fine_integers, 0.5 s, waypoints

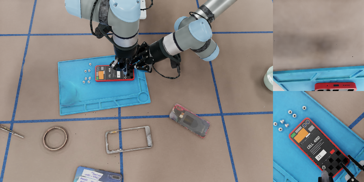R 433 16 98, 0 0 -100, -71 71 0, 15. L 381 48 28, 0 -73 -69, 100 0 0, 22. Camera 847 -4 805, -41 7 -91, 6 100 5
43298,1630,9769,11992,-29024,-21,1455,38125,4813,2827,17464,17398,-7501,2198

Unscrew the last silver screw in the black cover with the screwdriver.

43571,1718,9906,24374,-19834,16,0,38123,5003,2641,17486,17457,-7476,2193
